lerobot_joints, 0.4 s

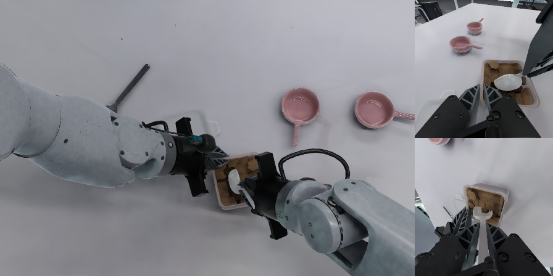R joints -47 -20 12 -120 177 -15 -33, 335 -105 90, 28 50 -82, -84 -29 -46, 9. L joints 170 88 -109 -92 -110 -25 -1, 396 -67 48, 24 -67 -70, -94 -33 0, 6. Camera 127 -64 978, 32 3 -95, 10 -99 0
{"right_j1.pos": -46.7, "right_j2.pos": -20.4, "right_j3.pos": 11.8, "right_j4.pos": -120.3, "right_j5.pos": 177.1, "right_j6.pos": -14.5, "right_j7.pos": -33.2, "right_grip.pos": 11, "left_j1.pos": 170.0, "left_j2.pos": 87.8, "left_j3.pos": -108.7, "left_j4.pos": -92.2, "left_j5.pos": -109.9, "left_j6.pos": -24.9, "left_j7.pos": -1.5, "left_grip.pos": 8}

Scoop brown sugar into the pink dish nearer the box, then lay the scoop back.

{"right_j1.pos": -43.6, "right_j2.pos": -22.3, "right_j3.pos": 12.7, "right_j4.pos": -122.4, "right_j5.pos": 165.0, "right_j6.pos": -15.6, "right_j7.pos": -46.7, "right_grip.pos": 0, "left_j1.pos": 170.1, "left_j2.pos": 87.7, "left_j3.pos": -108.5, "left_j4.pos": -92.2, "left_j5.pos": -110.0, "left_j6.pos": -24.7, "left_j7.pos": -1.6, "left_grip.pos": 0}
